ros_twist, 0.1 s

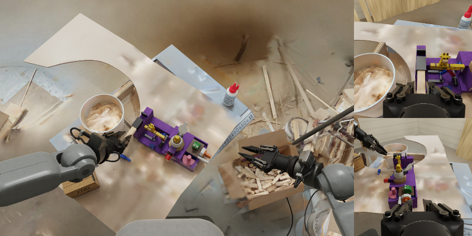R 393 -288 185, 48 69 -54, 82 -58 0, 25. L 492 125 121, 62 -34 -71, -52 -86 -4, 27. Camera 70 -43 1113, 44 -2 -90, -3 -100 1

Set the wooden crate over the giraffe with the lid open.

right_twist: {linear: {x: 0.000, y: 0.000, z: 0.000}, angular: {x: 0.00, y: 0.00, z: 0.00}}
right_gripper: {position: 0.025}
left_twist: {linear: {x: -0.001, y: 0.002, z: 0.005}, angular: {x: 0.00, y: 0.00, z: 0.00}}
left_gripper: {position: 0.027}
